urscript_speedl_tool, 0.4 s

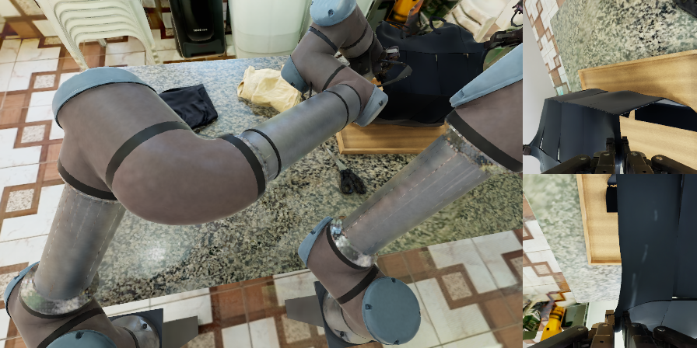R 714 473 695, -4 77 64, -100 -1 -5, 10. L 362 496 570, 70 69 21, -72 68 15, 9. Camera 777, 6 89 45, 100 -7 0

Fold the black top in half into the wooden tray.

speedl(in_tool([0.006, 0.000, -0.003, 0.00, 0.01, 0.00]), a=5) # right
rq_move(255) # right
speedl(in_tool([0.007, 0.000, 0.000, -0.01, 0.01, -0.01]), a=5) # left
rq_move(255) # left
